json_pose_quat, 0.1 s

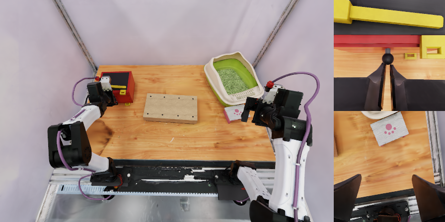R 210 -348 254, 69 -13 -71, -18 -98 0, 87. L 401 349 103, 80 2 -60, 3 -100 1, 7. Camera -115 11 854, 50 2 -86, 2 -100 -2
{"right": {"position": [0.210, -0.348, 0.254], "rotation": [0.036, 0.922, -0.082, 0.377], "gripper": 0.087}, "left": {"position": [0.401, 0.349, 0.103], "rotation": [0.003, -0.894, -0.017, -0.447], "gripper": 0.007}}

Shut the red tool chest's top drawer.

{"right": {"rotation": [0.036, 0.922, -0.082, 0.376]}, "left": {"position": [0.400, 0.350, 0.107], "rotation": [0.005, -0.890, -0.019, -0.455]}}
